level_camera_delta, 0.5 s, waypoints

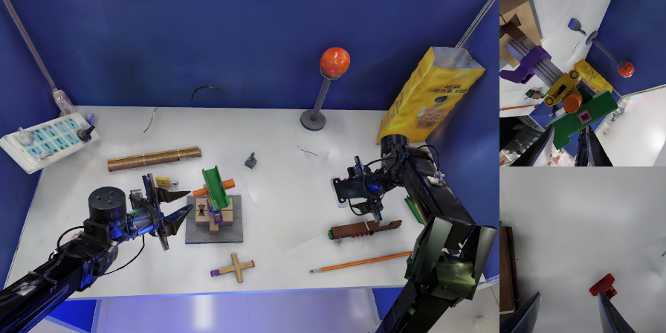R 337 775 422, -22 96 17, -24 -22 94, 51. L -82 675 341, 73 33 60, -21 -72 66, 27. Camera 853, 7 84 54, 100 -8 0

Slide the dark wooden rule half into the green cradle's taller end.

R593522445472504505501 L500500500500500500501
